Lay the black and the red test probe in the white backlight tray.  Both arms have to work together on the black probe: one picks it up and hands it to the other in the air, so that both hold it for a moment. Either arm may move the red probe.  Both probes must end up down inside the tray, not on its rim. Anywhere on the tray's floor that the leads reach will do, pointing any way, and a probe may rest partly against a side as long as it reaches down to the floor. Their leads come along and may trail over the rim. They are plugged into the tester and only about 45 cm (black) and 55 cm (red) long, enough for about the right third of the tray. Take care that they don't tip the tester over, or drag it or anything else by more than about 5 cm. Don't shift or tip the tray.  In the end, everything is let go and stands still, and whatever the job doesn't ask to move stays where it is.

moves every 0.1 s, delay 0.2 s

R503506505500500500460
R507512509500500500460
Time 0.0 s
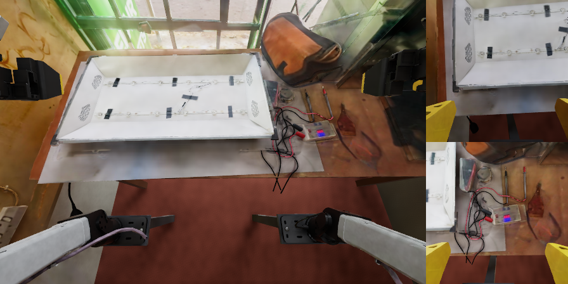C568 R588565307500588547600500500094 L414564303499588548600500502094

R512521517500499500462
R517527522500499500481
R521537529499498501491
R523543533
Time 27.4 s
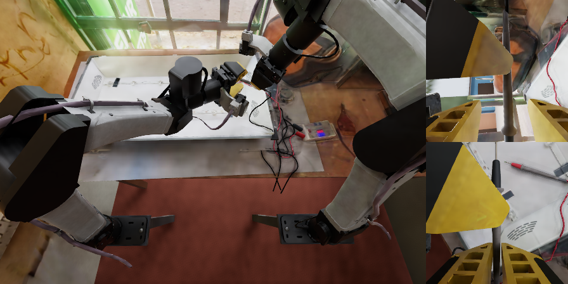C568 R529596333463593501548518586007 L524594338585515551492598484043

L500504502
L500504501
L500504500
L500504500
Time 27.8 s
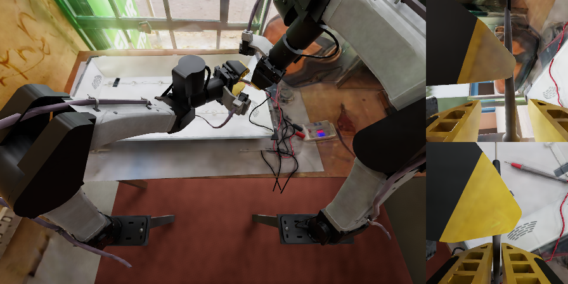C568 R529596333463593501548518586007 L525594339585515551492598484043

L499504500
L499504500
L499504500
L499504500
L499504500
L499503500
L499502500
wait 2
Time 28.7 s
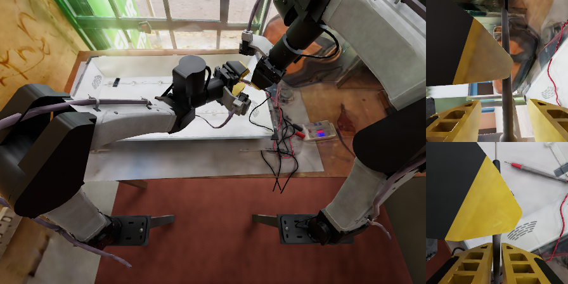C568 R529596333463593501548518586007 L525595339584516551492598483043

hold
L500501500499500500460
L500501500500500501460
L500500501500500501482
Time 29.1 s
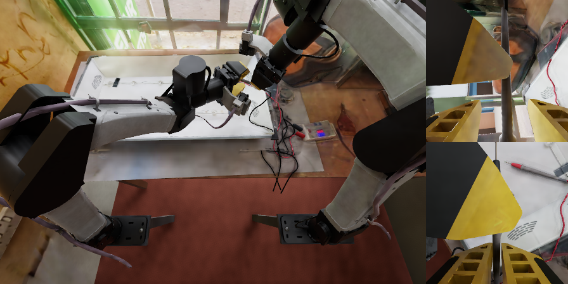C568 R529596333463593501548518586007 L525595339584516551492598482020

L500499500501500500492
L500499501501500500492
L500499500501500500492
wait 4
R500500499500500500536
R500500499500500500536
R500500499500500500523
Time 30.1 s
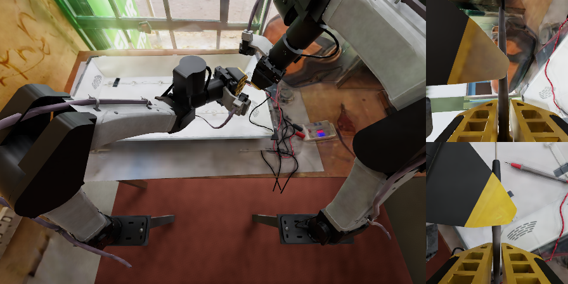C568 R529595333463593501548518586019 L525596339584517551492598481010

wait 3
R504494498501500502500
R508487498502500503500
R519478494504503505500 L498501500497500501492
R529471491507505507500 L496502501495499502492
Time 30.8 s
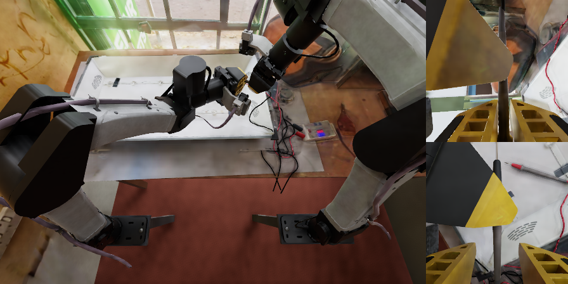C568 R529595332462593501548518586041 L525596339584517551492598482010

R546471485510513504500 L493504501489497503492
R555476482512519501500 L490500503486494502492
R558483477511523499500 L486493504481491501492
R560488478509526497500 L484485506479489500492
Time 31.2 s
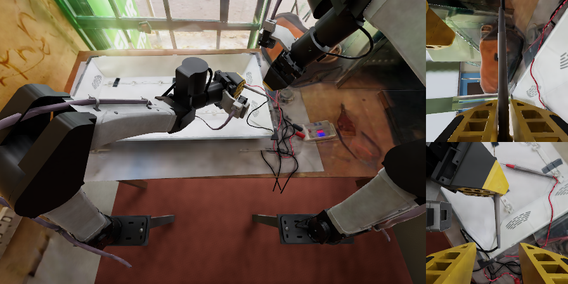C568 R541585328458589515555513582041 L523604338582530549484594469010

R554494482507524496500 L482479507476487500492
R549498486505522496500 L479479509473485500492
R538502491503517497500 L477482511471484500492
R530504495501514497500 L477484511471483500492
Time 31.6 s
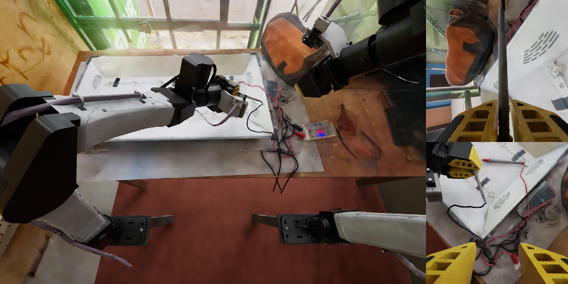C568 R557579320463586535573503569041 L518609337572553544480577440010

R519505499500509497500 L479487510471483501492
R514506501499507497500 L481495509469484502492
R511507502499505498500 L474515510467484503492
R510507502499505498500 L468529510466484503492
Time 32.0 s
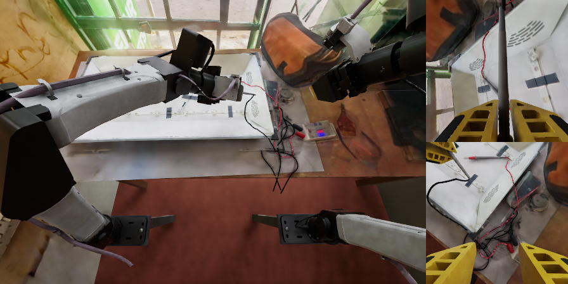C568 R562578319467586539578502563041 L510607338560573534487550415010

R510506502499505498500 L464537509467485502492
R509505502500504498500 L467537508469486501492
R509505502500504498500 L476530505475489500492
R509505502499504498500 L483524504481492498492
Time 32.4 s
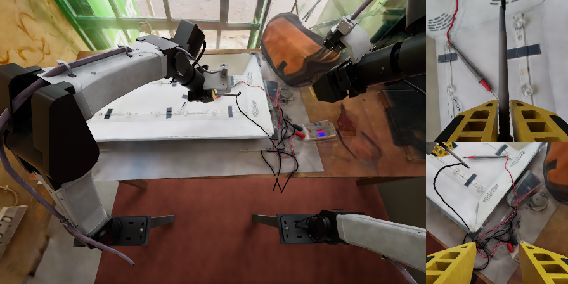C568 R562579319467586539578502562041 L497621340548587513500515401010

R509505502499504498500 L489517502489495497492
R509505502499504498500 L491514501494497496491
R509505502499504498500 L493511500496498496492
R509505502499504498500 L494513497495498496492
